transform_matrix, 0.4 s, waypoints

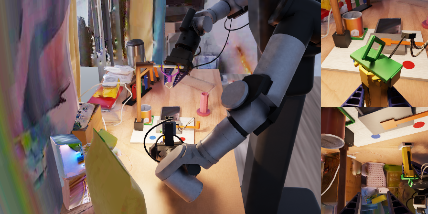R 350 -64 170, 33 67 -67, -90 44 0, 33. L 347 181 72, 16 -96 -24, -99 -16 0, 28. Camera 296 1116 759, 7 -86 -51, -100 -7 0
right matrix: -0.292 -0.897 0.332 0.350 -0.600 0.442 0.666 -0.064 -0.744 -0.005 -0.668 0.170; gripper: 0.033
left matrix: 0.037 -0.987 0.156 0.347 -0.235 -0.160 -0.959 0.181 0.971 -0.001 -0.238 0.072; gripper: 0.028

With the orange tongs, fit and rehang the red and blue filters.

right matrix: -0.233 -0.909 0.346 0.352 -0.632 0.412 0.657 -0.070 -0.739 -0.066 -0.670 0.171; gripper: 0.034
left matrix: 0.040 -0.987 0.157 0.347 -0.236 -0.162 -0.958 0.181 0.971 0.002 -0.240 0.079; gripper: 0.000
